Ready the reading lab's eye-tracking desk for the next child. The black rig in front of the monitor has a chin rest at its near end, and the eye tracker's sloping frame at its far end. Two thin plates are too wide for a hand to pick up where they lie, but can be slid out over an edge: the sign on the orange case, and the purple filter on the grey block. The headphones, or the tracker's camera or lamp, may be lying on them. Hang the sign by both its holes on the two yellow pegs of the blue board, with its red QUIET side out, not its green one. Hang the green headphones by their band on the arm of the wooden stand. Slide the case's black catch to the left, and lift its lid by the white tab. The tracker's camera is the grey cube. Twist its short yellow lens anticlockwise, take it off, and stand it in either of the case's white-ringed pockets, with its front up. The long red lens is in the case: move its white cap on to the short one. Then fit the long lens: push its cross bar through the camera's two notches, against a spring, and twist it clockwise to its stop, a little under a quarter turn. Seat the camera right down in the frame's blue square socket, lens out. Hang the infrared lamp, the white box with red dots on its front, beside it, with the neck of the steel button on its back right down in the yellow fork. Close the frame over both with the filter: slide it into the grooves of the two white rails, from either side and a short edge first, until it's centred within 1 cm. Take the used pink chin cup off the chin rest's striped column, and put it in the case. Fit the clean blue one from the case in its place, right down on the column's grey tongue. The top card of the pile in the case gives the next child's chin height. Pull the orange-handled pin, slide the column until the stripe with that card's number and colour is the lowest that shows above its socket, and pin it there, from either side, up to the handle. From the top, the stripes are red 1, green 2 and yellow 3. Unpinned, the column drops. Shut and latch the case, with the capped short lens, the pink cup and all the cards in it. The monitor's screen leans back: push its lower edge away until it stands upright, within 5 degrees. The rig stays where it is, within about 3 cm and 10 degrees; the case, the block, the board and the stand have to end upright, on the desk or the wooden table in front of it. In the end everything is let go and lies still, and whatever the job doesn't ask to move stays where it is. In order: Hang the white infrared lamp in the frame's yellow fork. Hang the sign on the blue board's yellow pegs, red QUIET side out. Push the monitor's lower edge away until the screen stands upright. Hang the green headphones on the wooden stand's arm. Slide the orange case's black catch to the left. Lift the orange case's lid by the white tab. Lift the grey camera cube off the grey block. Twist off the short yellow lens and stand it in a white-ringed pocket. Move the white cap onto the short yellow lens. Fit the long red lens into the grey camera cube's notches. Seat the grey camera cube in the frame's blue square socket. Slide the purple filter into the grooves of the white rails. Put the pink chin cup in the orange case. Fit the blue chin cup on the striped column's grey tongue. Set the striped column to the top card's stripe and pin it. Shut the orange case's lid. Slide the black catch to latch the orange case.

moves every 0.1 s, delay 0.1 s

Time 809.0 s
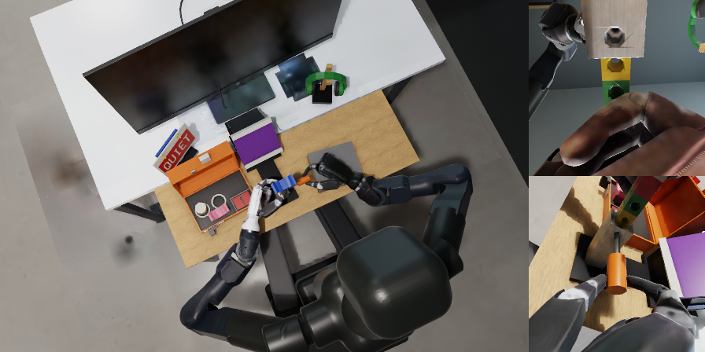C579 R536841309412544482459450576020e642815302 L516822301589484543456499590018e457828208

L499520500497499502490
L500513499
L501510499
L501510499
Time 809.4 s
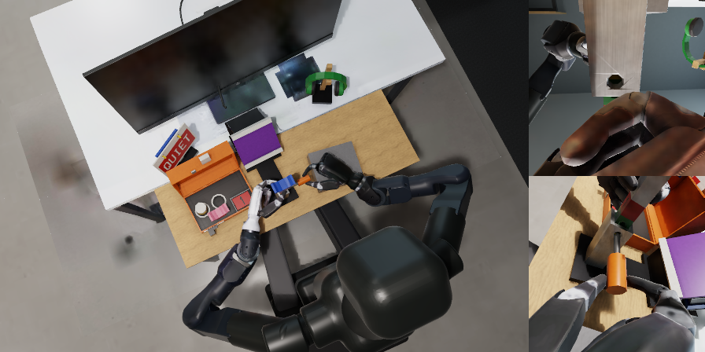C579 R536841309412544482459450576020e642815302 L516828301588487545455502589018e458829208

L500510499
L501508499
L501505499
L500504499
